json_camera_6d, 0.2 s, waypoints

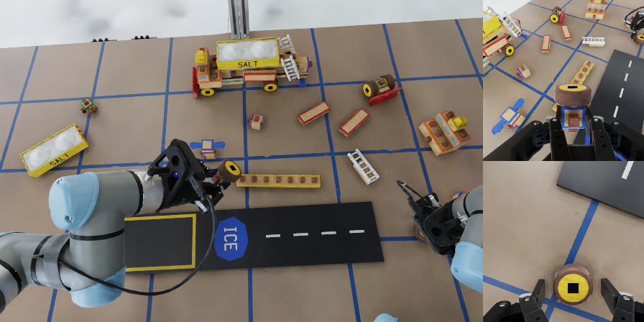R 454 171 760, 6 39 92, -41 -83 38, 76. L -47 40 677, 62 -5 78, 52 77 -36, 32. Camera 807, -6 -39 -92
{"right": {"position": [0.454, 0.171, 0.760], "rotation": [-0.911, 0.396, -0.112, -0.408, -0.829, 0.382], "gripper": 0.076}, "left": {"position": [-0.047, 0.040, 0.677], "rotation": [0.586, -0.631, -0.507, 0.522, 0.773, -0.359], "gripper": 0.032}}

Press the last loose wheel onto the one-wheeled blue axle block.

{"right": {"position": [0.453, 0.173, 0.762], "rotation": [-0.911, 0.396, -0.113, -0.407, -0.829, 0.382], "gripper": 0.036}, "left": {"position": [-0.047, 0.040, 0.677], "rotation": [0.586, -0.632, -0.508, 0.522, 0.773, -0.359], "gripper": 0.000}}
